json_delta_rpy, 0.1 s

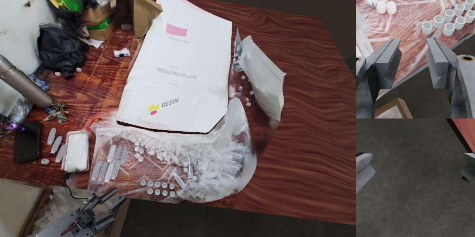R 312 -481 148, 29 -4 -96, 60 -77 21, 83. L 548 10 76, 52 -52 -68, -70 -71 0, 28. Camera 527 -132 651, 46 -12 -88, -8 -99 9

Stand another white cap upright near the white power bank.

{"left": {"position": {"x": -8.5, "y": -17.1, "z": -6.6}, "rotation": {"roll": 0.1, "pitch": 0.7, "yaw": -1.5}, "grip": 0.32}}
